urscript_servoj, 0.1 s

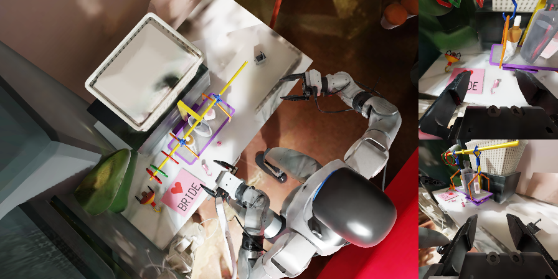R joints 2 -54 24 31 61 -39 55, 252 -242 127, 73 66 -18, 67 -74 -2, 50. L joints -7 37 -47 -36 -44 19 72, 265 109 119, 90 14 -42, 14 -99 -3, 75. Camera 246 141 1170, 8 -11 -99, -78 -63 0
servoj([0.0315, -0.9447, 0.4163, 0.5381, 1.0731, -0.6818, 0.9618]) # right
rq_move(101) # right
servoj([-0.1280, 0.6435, -0.8179, -0.6273, -0.7721, 0.3371, 1.2486]) # left
rq_move(22) # left

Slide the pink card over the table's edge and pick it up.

rq_move(99) # right
servoj([-0.1211, 0.7629, -0.6665, -0.6239, -1.0067, 0.3728, 1.2006]) # left
